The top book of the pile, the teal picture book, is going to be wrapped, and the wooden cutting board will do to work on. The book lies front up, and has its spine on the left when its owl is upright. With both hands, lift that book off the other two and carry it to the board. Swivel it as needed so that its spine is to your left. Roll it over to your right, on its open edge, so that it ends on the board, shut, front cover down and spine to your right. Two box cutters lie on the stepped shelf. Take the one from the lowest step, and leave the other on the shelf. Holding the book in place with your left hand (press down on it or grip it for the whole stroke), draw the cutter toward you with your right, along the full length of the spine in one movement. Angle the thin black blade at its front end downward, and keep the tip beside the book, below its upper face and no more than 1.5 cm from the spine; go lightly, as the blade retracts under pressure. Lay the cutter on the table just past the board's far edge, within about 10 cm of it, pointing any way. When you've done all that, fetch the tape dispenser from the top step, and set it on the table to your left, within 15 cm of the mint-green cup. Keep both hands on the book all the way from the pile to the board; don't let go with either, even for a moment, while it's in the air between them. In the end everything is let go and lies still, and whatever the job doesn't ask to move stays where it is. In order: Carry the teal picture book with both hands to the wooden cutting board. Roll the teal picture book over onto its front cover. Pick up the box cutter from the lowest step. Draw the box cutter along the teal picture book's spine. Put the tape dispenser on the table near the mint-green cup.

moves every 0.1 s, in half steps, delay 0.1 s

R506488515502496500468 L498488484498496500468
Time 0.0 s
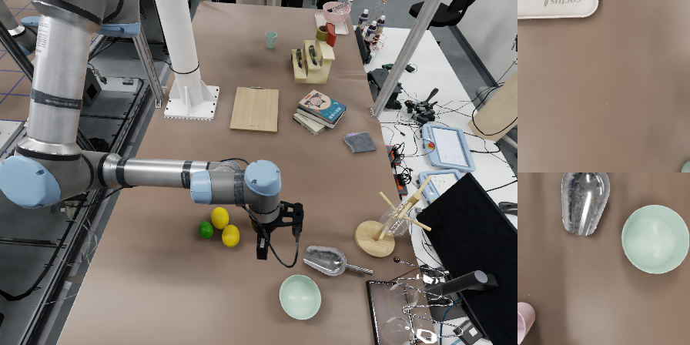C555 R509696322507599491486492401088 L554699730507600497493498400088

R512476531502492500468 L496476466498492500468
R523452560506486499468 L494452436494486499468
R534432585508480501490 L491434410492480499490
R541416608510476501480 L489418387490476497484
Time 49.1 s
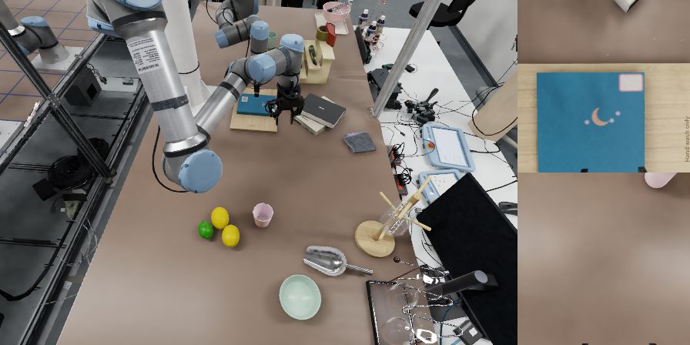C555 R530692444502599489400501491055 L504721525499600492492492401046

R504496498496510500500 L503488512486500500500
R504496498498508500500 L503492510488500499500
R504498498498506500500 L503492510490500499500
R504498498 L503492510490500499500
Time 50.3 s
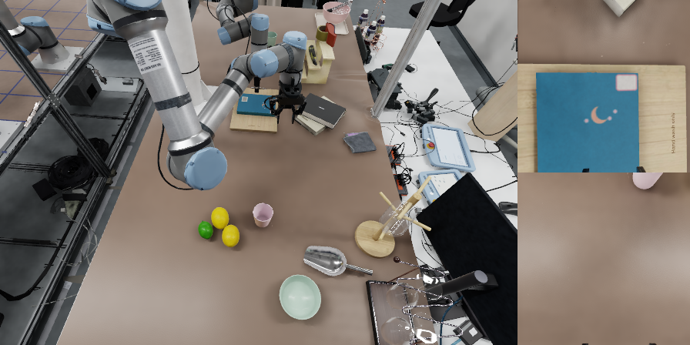C555 R531690444501599487400501500055 L504718528498597478492477403045

L502496504
L502498504
L502498504
L502498502
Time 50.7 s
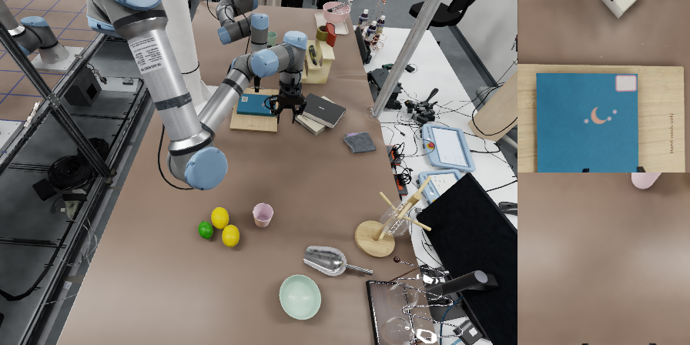C555 R531690444500599487400500501055 L504718529498597476492476403045

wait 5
L505504505
L518514516500492500500
L540528535498482496500
L568544560495468495500
L593560590491456491500
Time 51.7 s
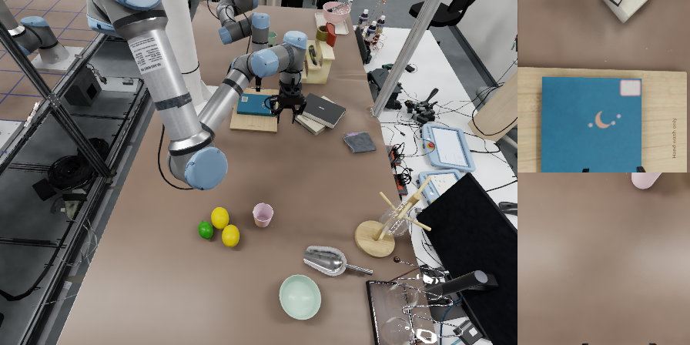C555 R531690444500599487400500501055 L507719531500597476495476403045

L617570621487444490500
L637576653482432488500
L649578684478422488500
L656572713474416487500
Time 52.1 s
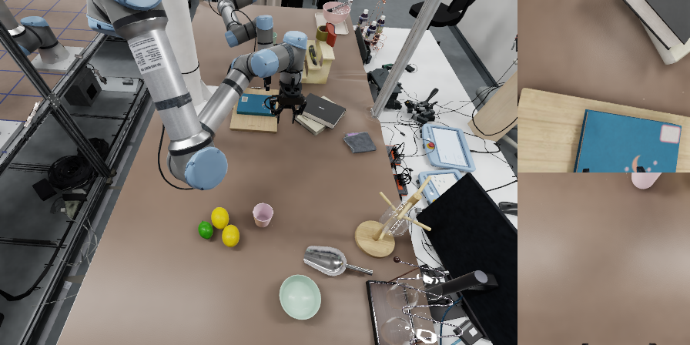C555 R531690444500599487400500500055 L520727544510595472515471406045

L619552671479434490500
L619544691475430491500
L616532712471428489500
L618524746465420490500
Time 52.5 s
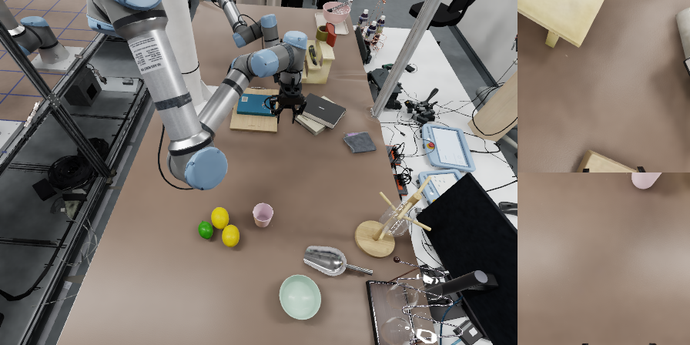C555 R531690444500599487400501500055 L536734566524592468542461418045

L590514701471436491500
L584504718467432492500
L576490731463432492500
L570478751457428491500
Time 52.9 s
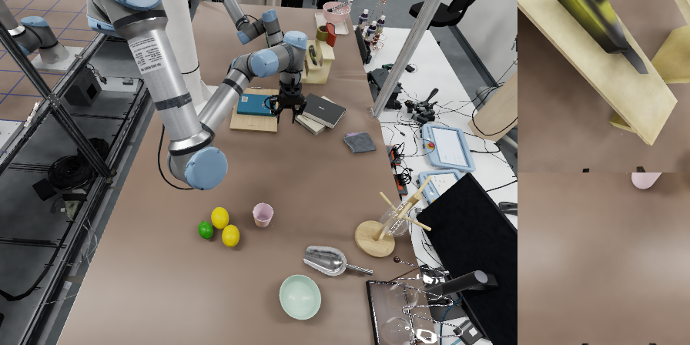C555 R531690444500599487400501500055 L549736592537586465561449440045

L550480701465444492500
L540470705465446492500
L530462698463448494500
L522456699463450494500
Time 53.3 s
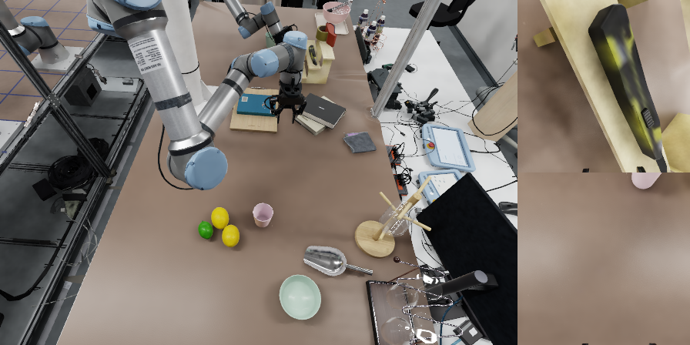C555 R531690444500599487400501500055 L556733619550579463572439466045

L514454688463452494500
L507458660469460496500
L502468621475470497500
L499478579486482498500
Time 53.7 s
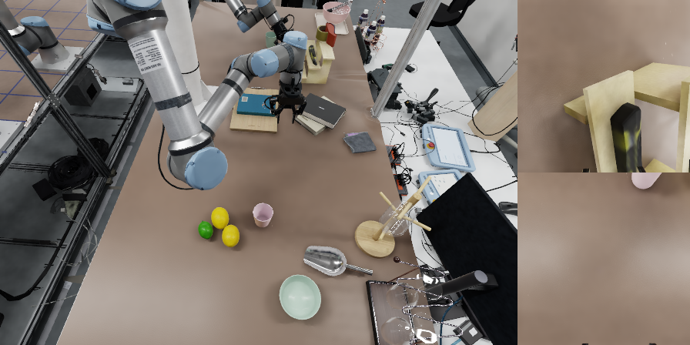C555 R531690444500599487400501500055 L558728641559572463575434491045

L499488546492490499500
L499494524496494498500
L499498512
L499500508
